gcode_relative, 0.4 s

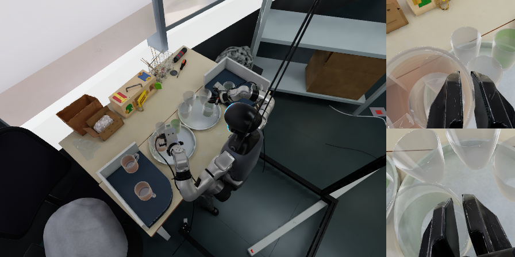R 314 -178 147, 75 33 -58, 39 -92 -1, 9. L 297 186 222, 82 -33 -47, -44 -89 -13, 9. Camera -148 498 1164, 34 -39 -85, -76 -65 0

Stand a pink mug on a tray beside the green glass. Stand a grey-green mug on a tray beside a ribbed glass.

T1 G91 G1 X16.5 Y34.7 Z0.6 A-1.2 B0.5 C0.8 S0.0
T2 G91 G1 X-10.9 Y-54.1 Z-9.0 A0.3 B-0.5 C-9.9 S0.0
